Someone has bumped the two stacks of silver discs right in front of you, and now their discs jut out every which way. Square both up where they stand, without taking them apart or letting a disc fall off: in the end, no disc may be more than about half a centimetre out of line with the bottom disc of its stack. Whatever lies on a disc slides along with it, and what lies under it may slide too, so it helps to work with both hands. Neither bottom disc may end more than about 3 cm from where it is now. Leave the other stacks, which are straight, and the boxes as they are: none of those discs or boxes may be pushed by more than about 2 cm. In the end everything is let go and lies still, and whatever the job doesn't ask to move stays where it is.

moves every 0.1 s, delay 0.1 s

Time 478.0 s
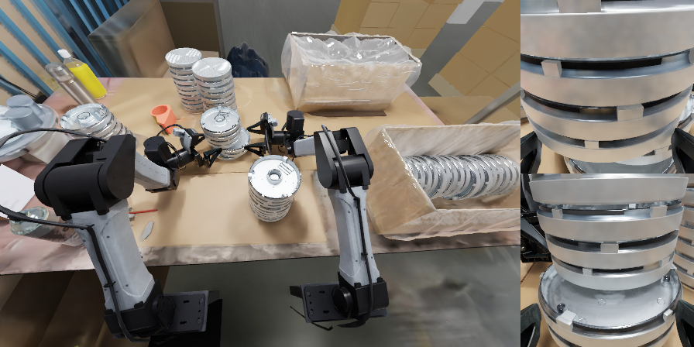C557 R489618372400507504504501600098 L458618367572508569569500427098

R467498458499479503500 L547498473500523497500
R466498455498478503500 L547498472499523497500
R470498458498479503500 L536498477499519498494
R470498458498480503500 L536497477499518498494
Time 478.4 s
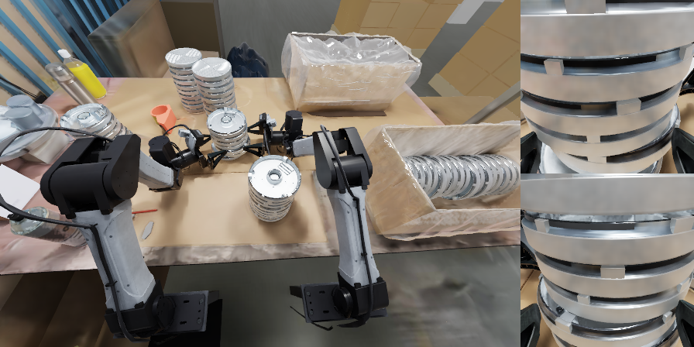C557 R488617371400507502502500600098 L464618364577508563563500423097

R470497459498480503500 L537497476500519498489
R470498459498480503500 L538497476499519498492
R470497459498480503500 L540497476500519498489
R469497459498480503500 L541497476500519498492
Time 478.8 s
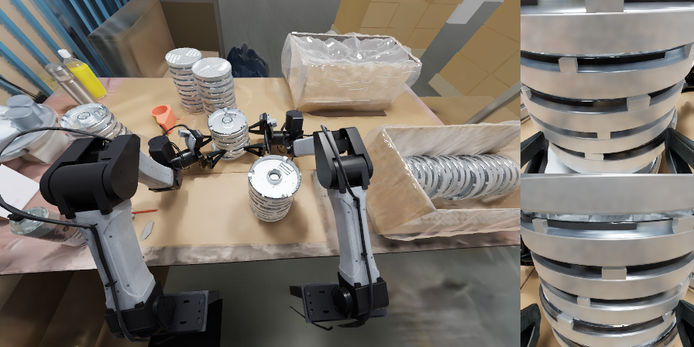C557 R489618371400507502502500600098 L464618364578508562562500422085

R469497459498481503500 L542497476499519498489
R469497459497481503500 L543497477500519498492
R469497459497481503495 L541496477500519498488
R469497459497481503495 L540496477500519498491
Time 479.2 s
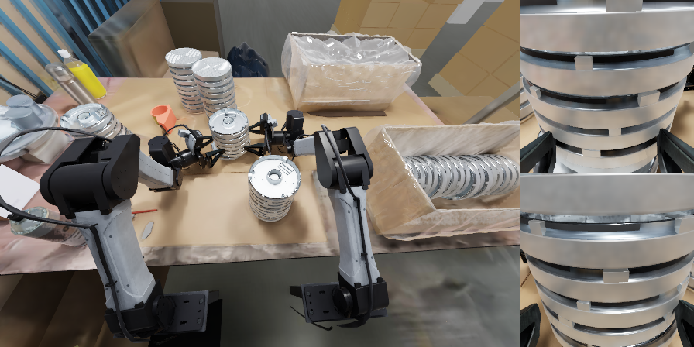C557 R489618371400507503503500600097 L464618364578508562562500421074

R468497458497480503500 L540496477500519498493
R468497457497480504500 L543495476500520498500
R470497459497480504493 L539496478500518498493
R471498459496480503494 L537495478500518498493
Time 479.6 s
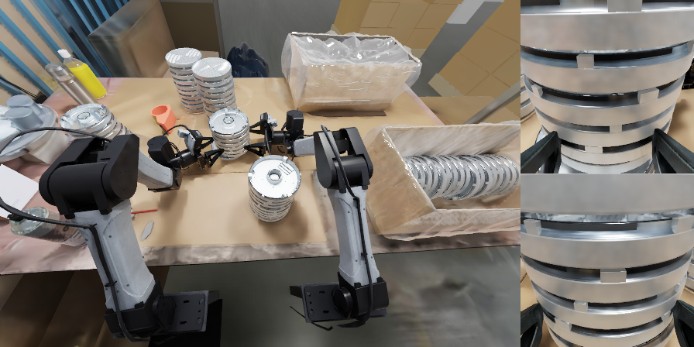C557 R489618372400506504504499600092 L463618364579508561561500421068

R473497460497481502486 L535496479500517498484
R474497462498482502488 L534496480500516498486
R481496473499487502493 L525496483500512499491
R489497484499492501500 L515497491500506499500
